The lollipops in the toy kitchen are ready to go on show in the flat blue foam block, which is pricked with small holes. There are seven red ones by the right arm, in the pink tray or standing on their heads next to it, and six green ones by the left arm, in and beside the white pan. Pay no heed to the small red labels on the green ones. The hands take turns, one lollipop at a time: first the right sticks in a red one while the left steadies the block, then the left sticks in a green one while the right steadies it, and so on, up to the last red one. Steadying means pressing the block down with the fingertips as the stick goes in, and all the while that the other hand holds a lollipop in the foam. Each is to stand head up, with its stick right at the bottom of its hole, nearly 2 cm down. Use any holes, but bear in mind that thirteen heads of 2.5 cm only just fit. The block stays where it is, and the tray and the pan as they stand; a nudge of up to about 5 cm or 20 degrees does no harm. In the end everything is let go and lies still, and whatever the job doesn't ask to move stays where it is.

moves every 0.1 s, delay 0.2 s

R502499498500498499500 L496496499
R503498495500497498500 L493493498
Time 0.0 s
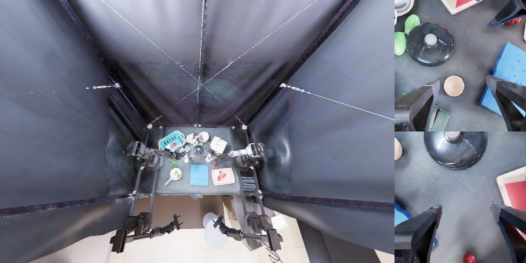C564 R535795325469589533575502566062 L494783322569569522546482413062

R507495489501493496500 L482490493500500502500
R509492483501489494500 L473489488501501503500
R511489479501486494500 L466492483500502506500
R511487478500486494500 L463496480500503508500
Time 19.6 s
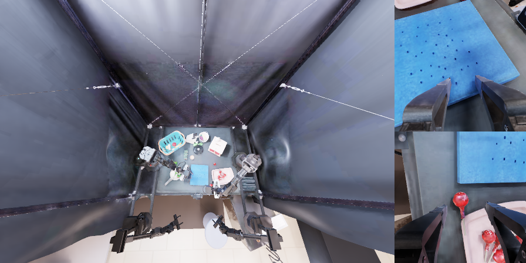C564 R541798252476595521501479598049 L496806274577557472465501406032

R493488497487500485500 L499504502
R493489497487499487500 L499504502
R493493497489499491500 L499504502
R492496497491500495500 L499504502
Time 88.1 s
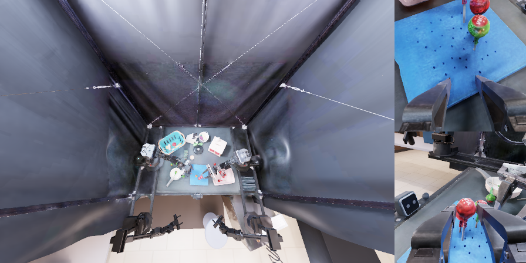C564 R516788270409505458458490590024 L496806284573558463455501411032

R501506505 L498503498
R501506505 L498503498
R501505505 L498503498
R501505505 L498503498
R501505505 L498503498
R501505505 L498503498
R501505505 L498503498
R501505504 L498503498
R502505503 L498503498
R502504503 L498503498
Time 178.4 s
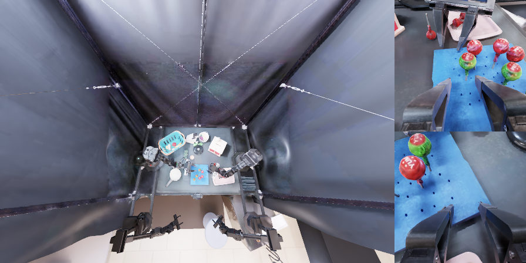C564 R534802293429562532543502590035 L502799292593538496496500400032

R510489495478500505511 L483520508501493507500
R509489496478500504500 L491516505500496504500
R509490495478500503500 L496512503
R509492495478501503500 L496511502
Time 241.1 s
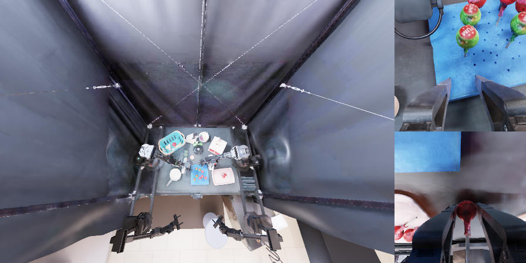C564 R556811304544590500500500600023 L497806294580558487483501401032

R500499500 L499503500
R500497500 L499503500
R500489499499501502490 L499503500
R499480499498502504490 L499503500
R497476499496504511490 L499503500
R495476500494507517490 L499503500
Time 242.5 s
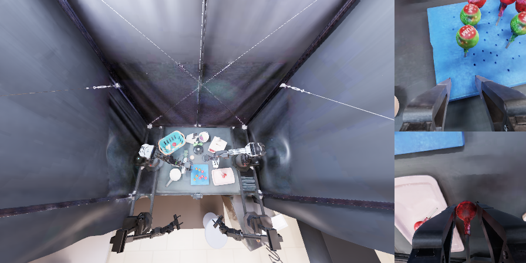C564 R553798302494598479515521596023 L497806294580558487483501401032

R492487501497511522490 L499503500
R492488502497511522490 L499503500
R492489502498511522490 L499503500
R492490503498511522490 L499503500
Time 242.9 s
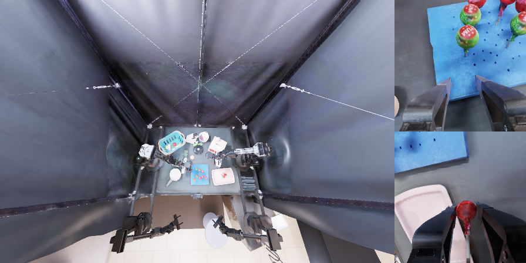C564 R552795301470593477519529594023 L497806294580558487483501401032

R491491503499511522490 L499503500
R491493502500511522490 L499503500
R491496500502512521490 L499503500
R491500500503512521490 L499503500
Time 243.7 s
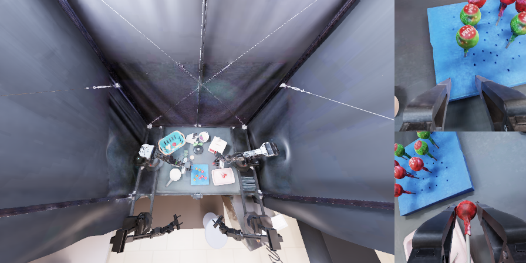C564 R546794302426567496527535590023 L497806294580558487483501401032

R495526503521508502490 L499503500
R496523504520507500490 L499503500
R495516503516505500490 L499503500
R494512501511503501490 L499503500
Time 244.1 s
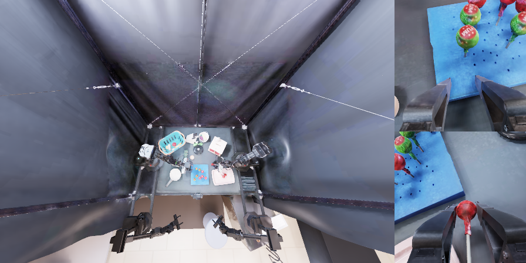C564 R545803302424562519535514593023 L497806294580558487483501401032

R495510501508502501490 L499503500
R495508500506501501490 L499503500
R495507499505501501490 L499503500
R495506499504501501490 L499503500
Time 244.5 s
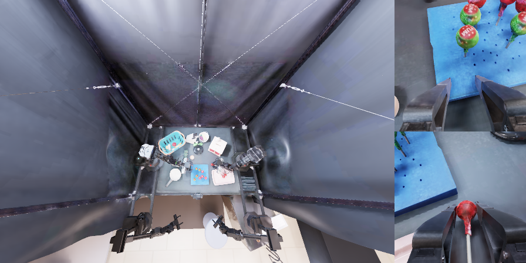C564 R545807303425560528537503593023 L497806294580558487483501401032

R496505499 L499503500
R497505499 L499503500
R497504499 L499503500
R496503498 L499503500
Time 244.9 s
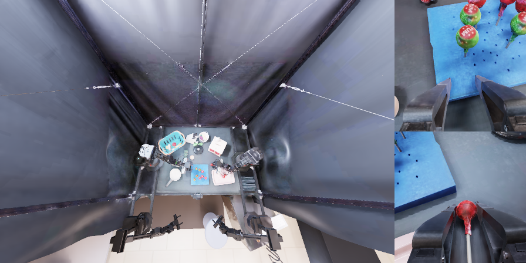C564 R545810303425559530538500593023 L497806294580558487483501401032

R496501499 L499503500
R497500499 L499503500
R498500499 L499503500
R498500499 L499503500
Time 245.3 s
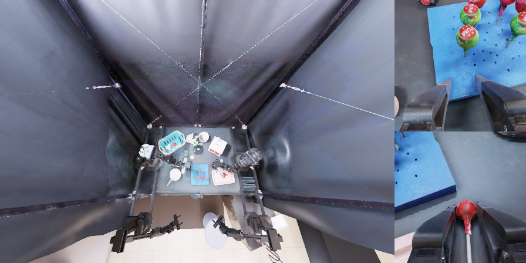C564 R544810303425558531537500593023 L497806294580558487483501401032

R498501499 L499503500
R498501499 L499503500
R498500499 L499503500
R498500499 L499503500
R498500499 L499503500
R498500499 L499503500
R498500499 L499503500
R498500499 L499503500
L499503500
L499503500
R499500499500500500515 L499503500
R500500499500500500515 L499503500
R500500500500500500511 L499503500
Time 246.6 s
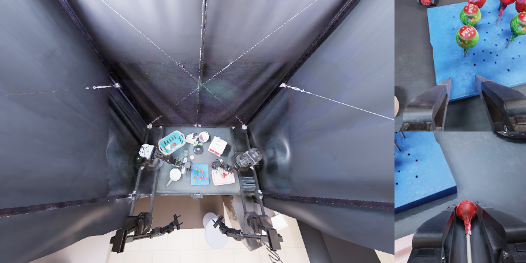C564 R544810303425558531538500593025 L497806294580558487483501401032

L499503500
L499503500
L499503500
L499503500
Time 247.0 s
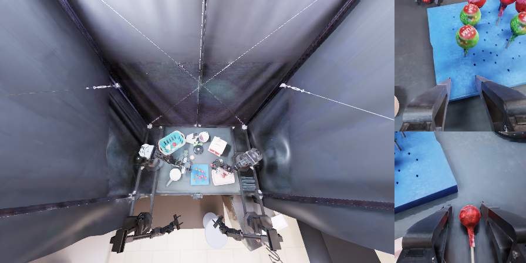C564 R544810303425558531537500593036 L497806294580558487483501401032

R500494501 L499503500
R500488501 L499503500
R499482500495500500500 L499503500
R498479499491500501500 L499503500
R498483501484500500514 L499503500
R499486502480500499514 L499502500
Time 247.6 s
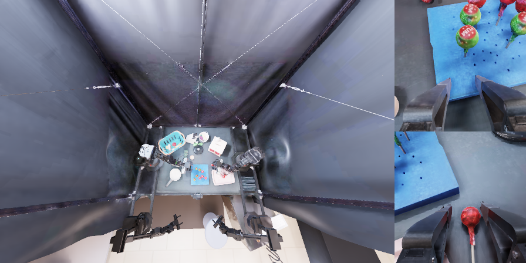C564 R544806302425560527537504593036 L497806294580558487483501401032

R501490503478500497508 L499503500
R502491502478499496500 L499503500
R502492501479498493500 L499502500
R502492502480497491500 L499503500
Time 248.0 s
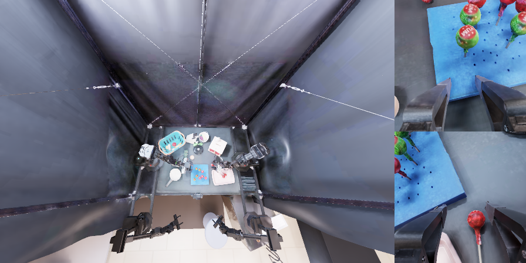C564 R543802301427567510537527589049 L497806294580558487483501401032

R500490501482497488500 L499503500
R498488500484496487500 L499503500
R498487500489495483500 L499502500
R499487501493493481500 L499503500
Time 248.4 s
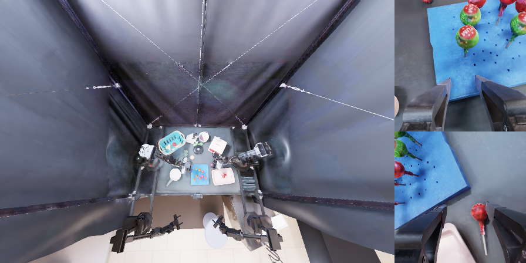C564 R544801300438578490541543580049 L497806294580558487483501401032

R499488503499492480500 L499503500
R499490504501492479500 L499503500
R499491504504492479500 L499502500
R499492505506493479500 L499503500
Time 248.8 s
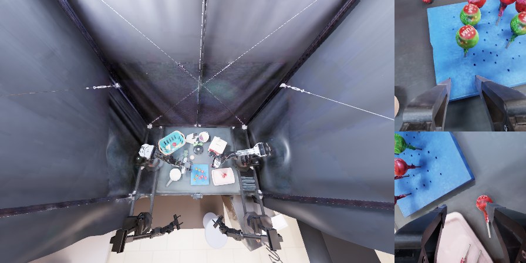C564 R545797299460590481545538581049 L497806294580558487483501401032

R499492504508494480500 L499503500
R499492502510493481500 L499503500
R498493500511494483500 L499503500
R498493500511495485500 L499503500
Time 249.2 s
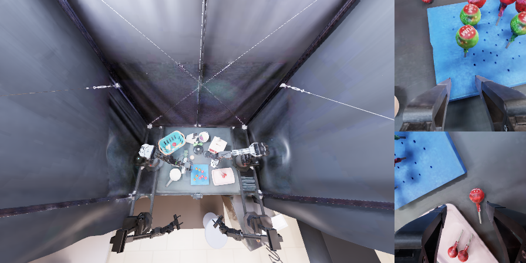C564 R545796301486598487546518587049 L497806294580558487483501401032

R498497501509496489500 L499503500
R498500501507497493500 L499503500
R498503500504498496500 L499503500
R498503500 L499503500
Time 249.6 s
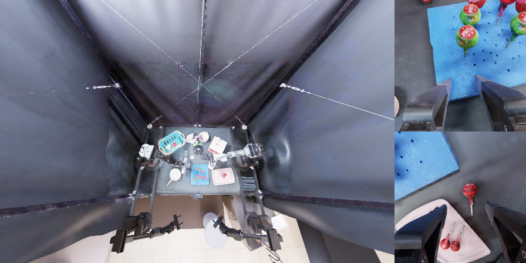C564 R546796301502600498544501590049 L497806294580558487483501401032

R497502500 L499503500
R497499499 L499503500
R497498499 L499503500
R498498499 L499503500
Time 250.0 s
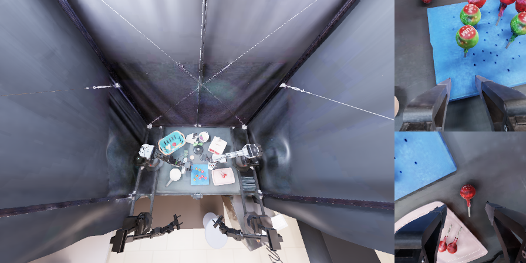C564 R546798301504600500543498590049 L497806294580558487483501401032

R498497499 L499503500
R498497499 L499503500
R498497499 L499503500
R498497499 L499503500
R498497499 L499503500
R498497499 L499503500
R498497500 L499503500
R498498499 L499503500
L499503500
L499503500
L499503500
L499503500
L499503500
R502504501499499500483 L499503500
R504508501499499499483 L499503500
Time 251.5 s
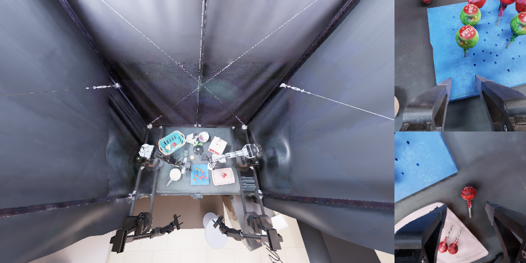C564 R545797301504600500543499590049 L497806294580558487483501401032

R507517502499499497490 L499503500
R510524503499498495500 L499503500
R509522503499499496500 L499503500
R508520504499500497500 L499503500
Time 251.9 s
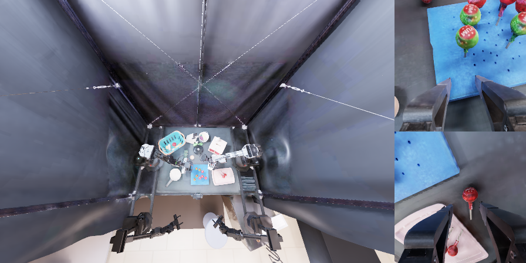C564 R545801301504600499540499592033 L497806294580558487483501401032

R507519504499501497500 L499503500
R507519504499501497500 L499503500
R507517504 L499503500
R507515504 L499503500
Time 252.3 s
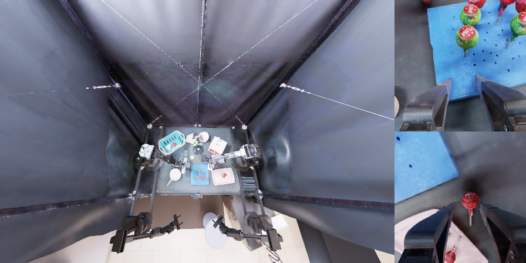C564 R546806301506600498540500592033 L497806294580558487483501401032

R506511504 L499503500
R506511504 L499503500
R506512503 L499503500
R506511503 L499503500
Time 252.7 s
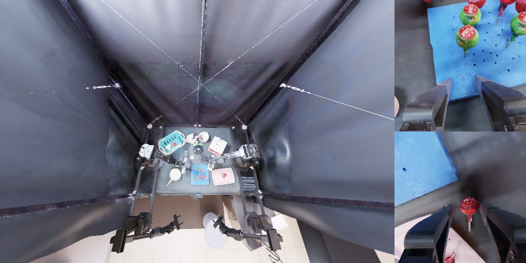C564 R547808301506600498540500592033 L497806294580558487483501401032

R507510503 L499503500
R506509503 L499503500
R507508504 L499503500
R506506504 L499503500
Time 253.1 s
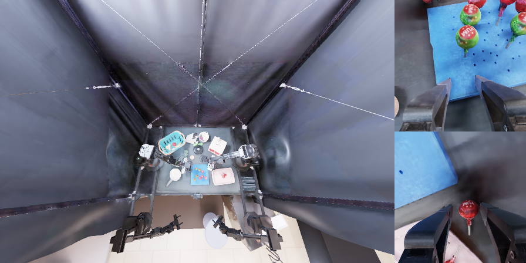C564 R547810301506600498540500592033 L497806294580558487483501401032

R506505503 L499503500
R506505503 L499503500
R506505503 L499503500
R506505503 L499503500
R506505503 L499503500
R506505503 L499503500
R505504503 L499503500
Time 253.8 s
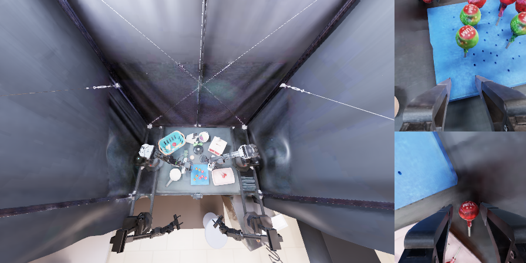C564 R547811301506600498540500592033 L497806294580558487483501401032

R503502502 L499503500
R501501502 L499503500
L499503500
L499503500
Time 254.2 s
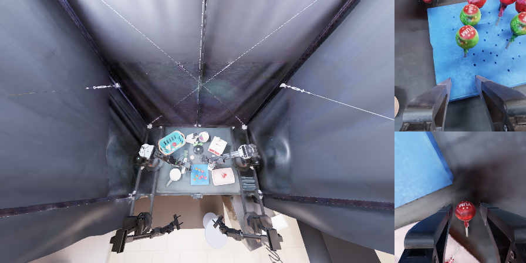C564 R548812302507600497540499592033 L497806294580558487483501401032

L499503500
L499503500
R501500500500500499475 L499503500
R501500500500500500475 L499503500
R500500500500500500486 L499503500
R501500500500500500487 L499503500
R501500500500500500487 L499503500
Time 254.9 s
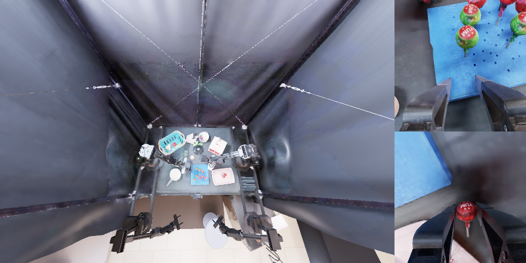C564 R548812302508600497540499592022 L497806294580558487483501401032

L499503500
R500498500 L499503500
R500496500 L499503500
R500487500 L499503500
R498477500 L499503500
R492470499499498507490 L499503500
R487468498498497514490 L499503500
R484472497498496520490 L499503500
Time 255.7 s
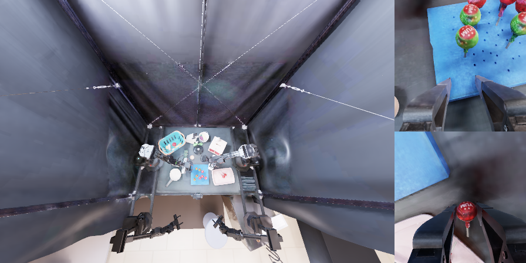C564 R549808302509600497539499592022 L497806294580558487483501401032

R484479496498496522490 L499503500
R484483495498496523490 L499503500
R484485495498495524490 L499503500
R485486494499495524490 L499503500
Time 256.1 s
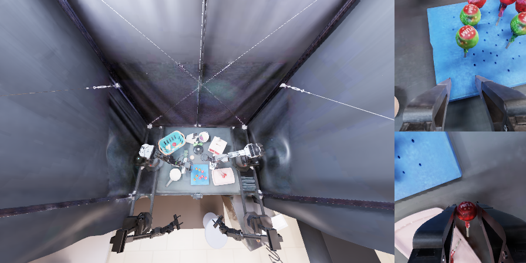C564 R544801301485599494534510594022 L497806294580558487483501401032

R485487493499495523490 L499503500
R484486492500495523490 L499503500
R484487491500494523490 L499503500
R483486491501494524490 L499503500
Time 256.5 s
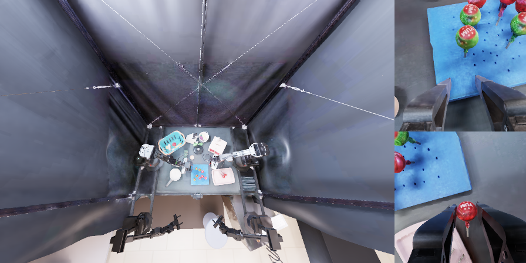C564 R538797300457590492523520595022 L497806294580558487483501401032

R483485491502494523490 L499503500
R483485490503494523490 L499503500
R483485489503494523490 L499503500
R483484489504495523490 L499503500
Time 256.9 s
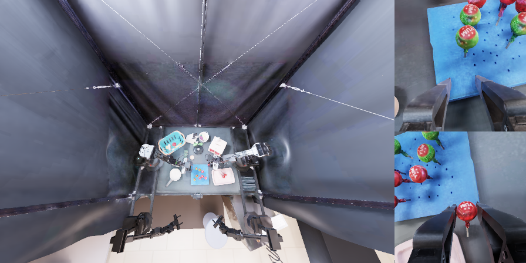C564 R533794298438578491513522597022 L497806294580558487483501401032

R483483489504494523490 L499503500
R483485490505496523490 L499503500
R483488490506496522490 L499503500
R483488489507496521490 L499503500
